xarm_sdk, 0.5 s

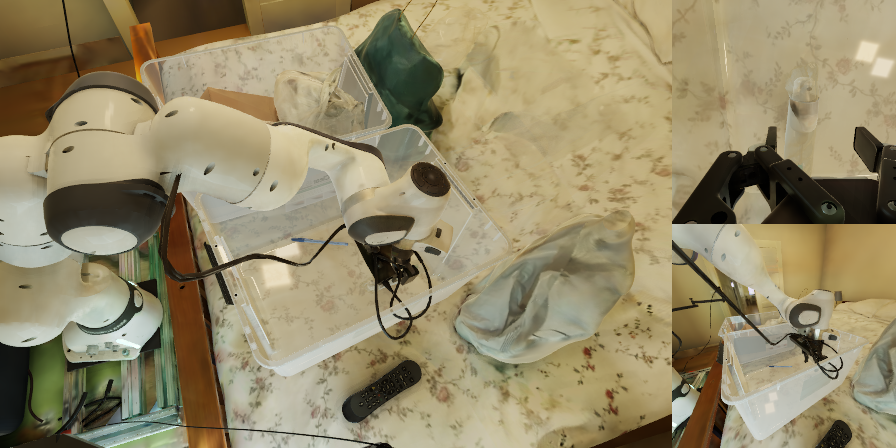R 609 -61 36, -9 -2 -100, -19 98 -1, 70. Camera 401 -362 908, 12 45 -89, 97 -26 0
arm.set_servo_cartesian([608.7, -60.6, 35.5, -179.7, -5.4, -169.2])
arm.set_gripper_position(680)

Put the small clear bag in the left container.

arm.set_servo_cartesian([622.2, -56.1, 17.7, -179.9, -4.9, -169.8])
arm.set_gripper_position(682)
